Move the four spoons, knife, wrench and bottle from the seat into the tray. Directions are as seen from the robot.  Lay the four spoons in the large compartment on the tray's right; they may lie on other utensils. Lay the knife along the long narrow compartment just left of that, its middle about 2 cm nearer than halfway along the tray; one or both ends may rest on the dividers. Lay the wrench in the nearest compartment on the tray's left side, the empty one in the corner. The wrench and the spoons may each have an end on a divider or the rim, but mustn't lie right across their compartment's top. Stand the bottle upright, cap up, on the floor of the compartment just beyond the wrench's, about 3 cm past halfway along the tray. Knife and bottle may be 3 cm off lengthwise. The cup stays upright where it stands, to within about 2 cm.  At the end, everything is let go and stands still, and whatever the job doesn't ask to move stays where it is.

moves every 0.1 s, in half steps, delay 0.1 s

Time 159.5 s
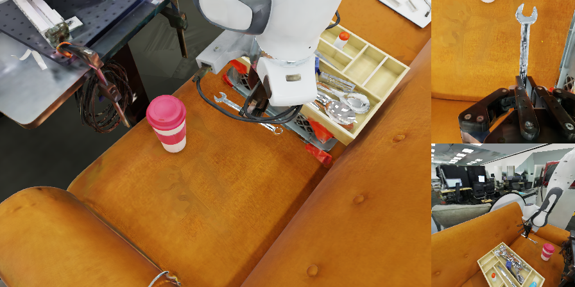C563 R517626327494600504560500580011e465466353

R502504498
R502504498
R502504498
R502504498
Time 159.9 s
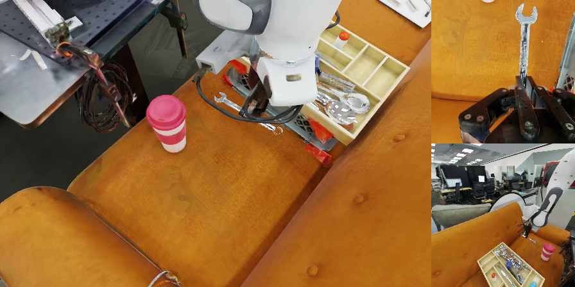C563 R517626327494600504559500580011e465466353

R502504498
R502504498
R502504498
R502504498
R504502498
R504502498
R504502496
R504502498
R504502498
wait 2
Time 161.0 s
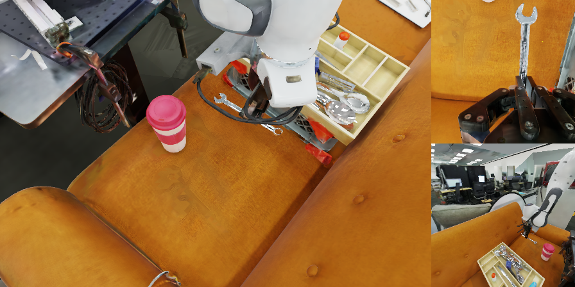C563 R517627327494600504559500580011e466467353

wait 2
R513500528498502498490
R526500555
R524500555
R526500569496502498490
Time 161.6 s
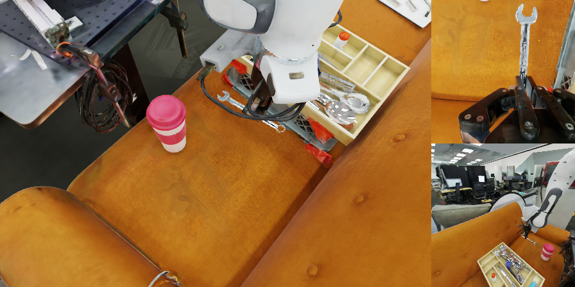C563 R521627331495600504560500580011e467467355

R527500578494504495490
R529500586494504495490
R517500566494504497490
R517498566494504497490
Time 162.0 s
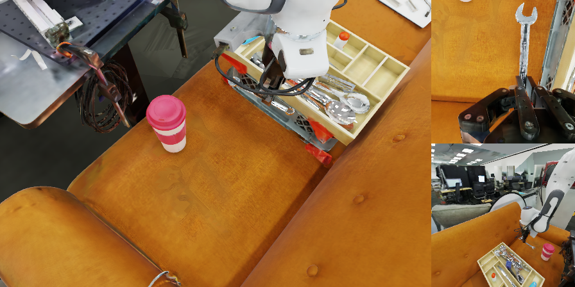C563 R527628344497600503560499580011e471467360

R519498565494506497490
R522498573494506497490
R516498558494504497490
R517498564494506497490
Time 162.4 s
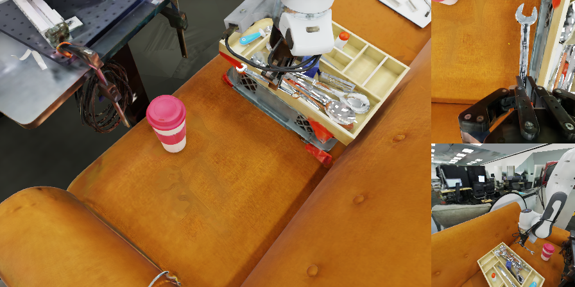C563 R531628354498600502560500580011e474467367

R521498567494506497490
R524498575494506495490
R518498558496506498490
R519500561496506498490
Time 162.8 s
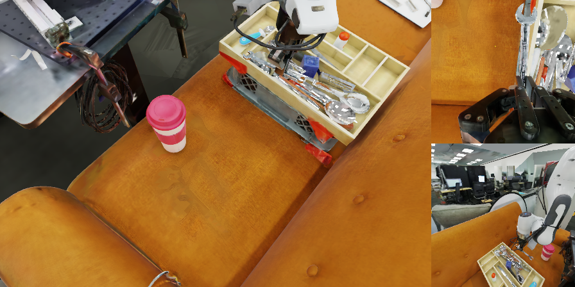C563 R536628365499600501561500579011e477467374

R523500563494506495490
R532500570494506495490
R526502555494506495490
R529502560494506495490
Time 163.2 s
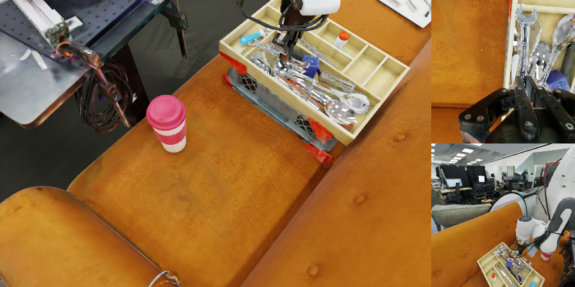C563 R539628376501600500562500578011e480468381

R533504562494506495490
R538504569494506495490
R532504554494506497490
R534504558494506497490
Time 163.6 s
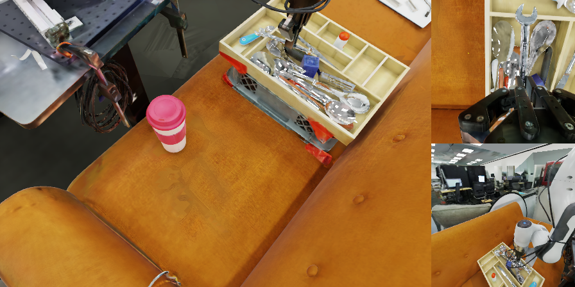C563 R544628387503600498563500578011e482469389

R533504562494506497490
R536504571494506497490
R530504556496506498490
R530504558494506499490
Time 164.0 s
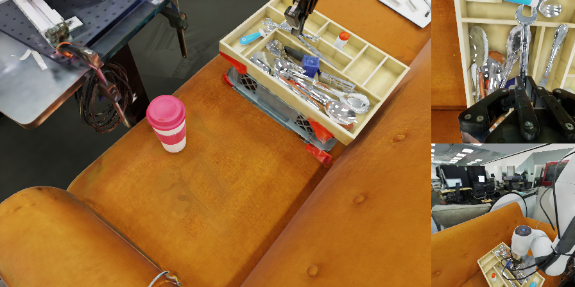C563 R549629398505600497564499577011e483471397

R531504560494506499490
R537504569494506499490
R528502556494506501490
R529504560494506501490
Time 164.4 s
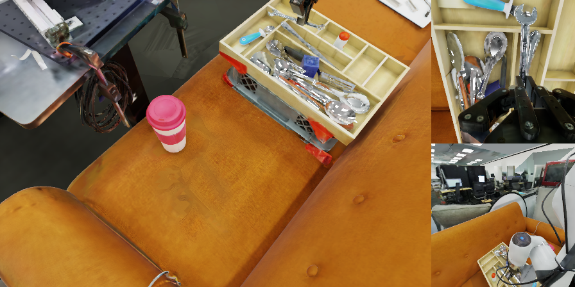C563 R554629409507600496565498576011e484473404

R531504562494506501490
R536504571494506499490
R536516575494506499490
R536526575496506502490
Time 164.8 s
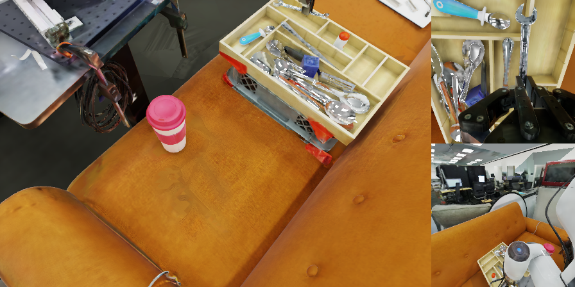C563 R559629419509599495566498576011e484477411

R529544560496504502490
R526552541496504502490
R520550522496504502490
R513548508496504504490
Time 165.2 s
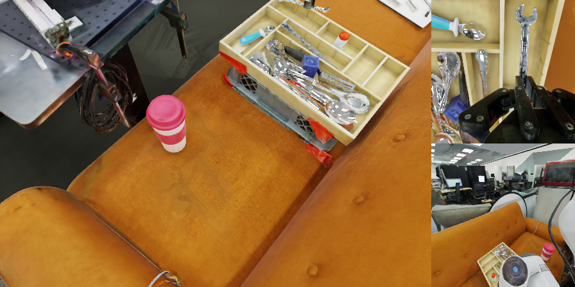C563 R562635429509599494566498575011e485483417

R510540501496504504490
R508534497
R504528498
R502520498
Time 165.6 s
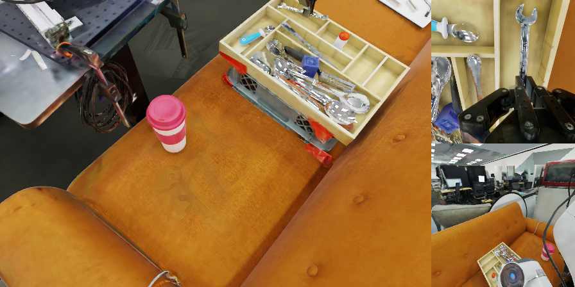C563 R564641429509599494566499575011e487489418

R502516500
R502516500
R502516500
R500516500
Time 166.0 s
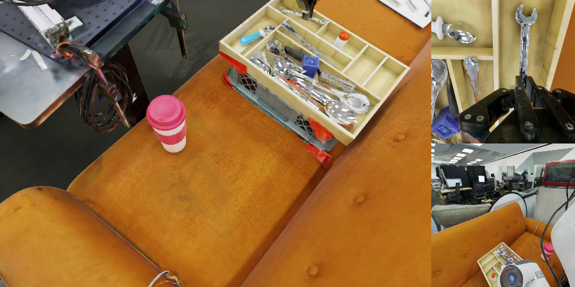C563 R564644429509599494566499575011e487492418

R500512500
R500506500
R498504500
R498504500
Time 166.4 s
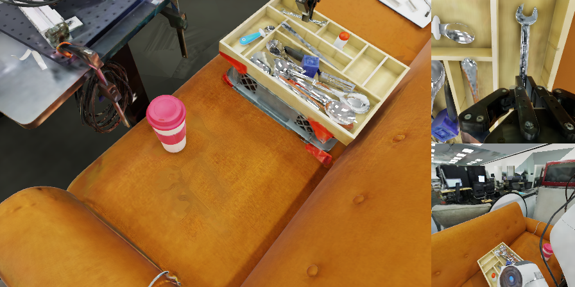C563 R564645429509599494566499575011e487493418

R498504500
R498504500
hold
hold
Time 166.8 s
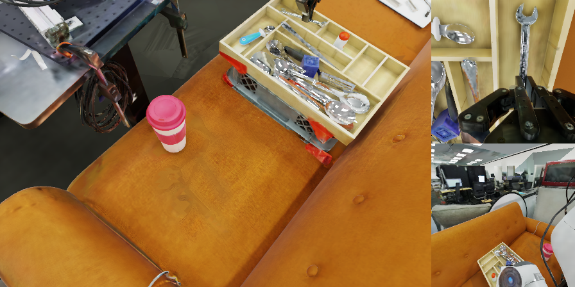C563 R564645429508599492567500574011e487493419

hold
hold
hold
R498500500502500500514
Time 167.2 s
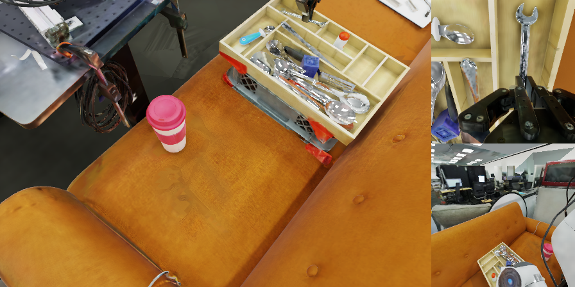C563 R564646429508599492567501574011e487494420

R498500500502500500510
R498500500502500500510
hold
R502494500
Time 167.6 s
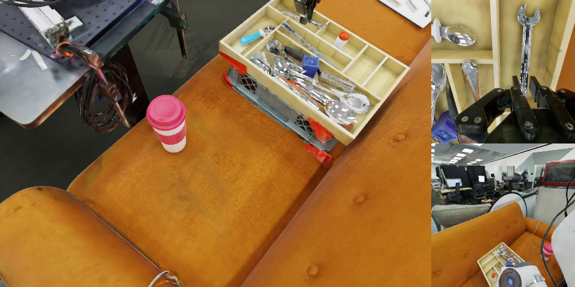C563 R563646428507599492567501574021e487494420

R504494500
R504494500
R502494500
R500494500
R500496500
R500496502
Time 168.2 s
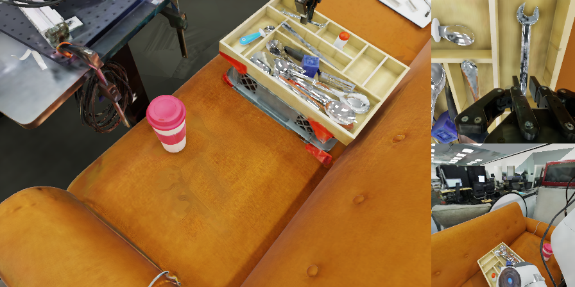C563 R564646428507599493568501573021e487494419

R498468504
R495440506
R491406505
R484382500
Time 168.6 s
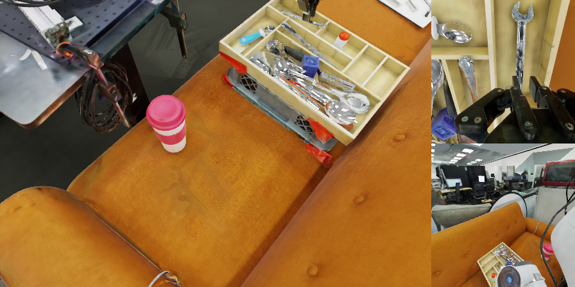C563 R566641430509599494568499574021e486490419

R476362497498498504540
R468350494497498506540
R462352494495500507537
R460356494495500507529
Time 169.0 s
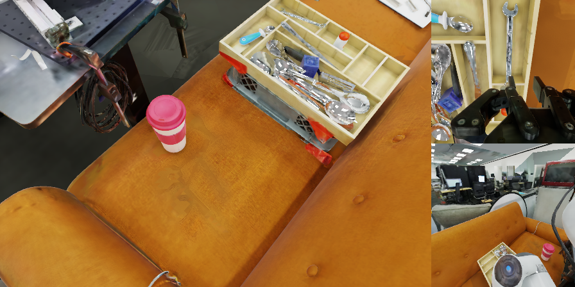C563 R568622430511599494567497574040e482477418

R461400492495500507520
R461444492495500506512
R465480490495500506500
R469500490495500506500
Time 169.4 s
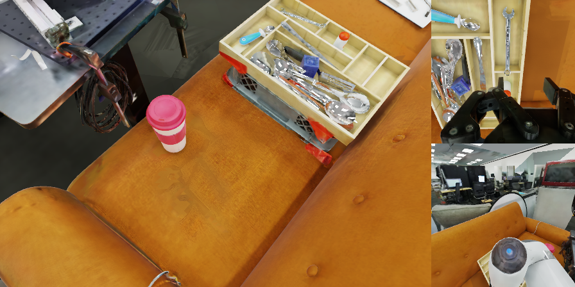C563 R566609430510599495567497574061e478466416

R475504491495500506500
R481500492496500504500
R487498494
R493494495
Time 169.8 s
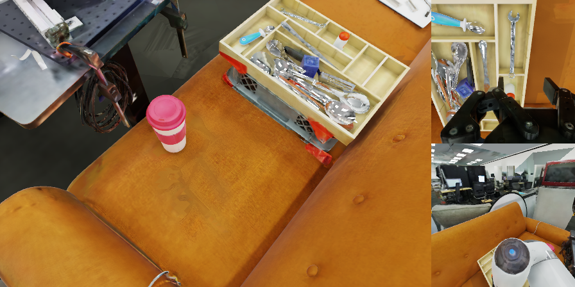C563 R564610430508599494567499574061e477465417

R496494498
R498494498
R498496498
hold
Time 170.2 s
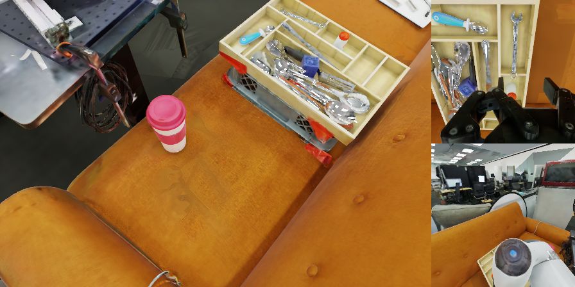C563 R563609429508599493567500574061e476465417

hold
hold
hold
hold
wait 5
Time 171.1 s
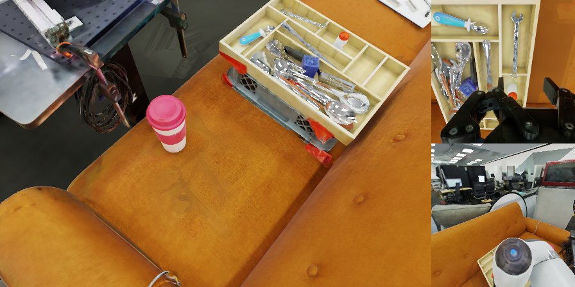C563 R563609429508599492567500574061e476464417

hold
hold
hold
hold
